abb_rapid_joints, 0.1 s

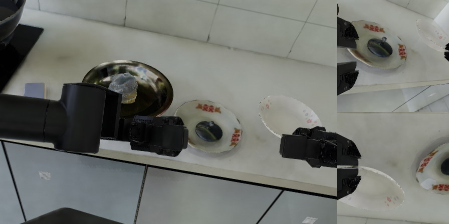R joints -112 -83 106 -109 -2 21 44, 585 -429 84, 71 5 -71, 70 6 71, 5. L joints -102 28 -97 -110 56 44 2, 547 -110 64, 56 -60 -57, -75 -9 -65, 24. Camera -18 -27 708, 71 -5 -70, 9 -98 17
T_ROB_R: MoveAbsJ [-111.7,-83.2,106.4,-108.7,-2.1,21.3,43.7], vmax, fine, tool0;
T_ROB_R: g_MoveTo 5.0;
T_ROB_L: MoveAbsJ [-102.0,27.9,-96.6,-109.6,55.5,43.6,1.7], vmax, fine, tool0;
T_ROB_L: g_MoveTo 24.2;

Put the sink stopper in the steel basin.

T_ROB_R: g_MoveTo 0.0;
T_ROB_L: MoveAbsJ [-97.6,26.2,-90.6,-104.8,61.7,45.2,3.7], vmax, fine, tool0;
T_ROB_L: g_MoveTo 30.4;
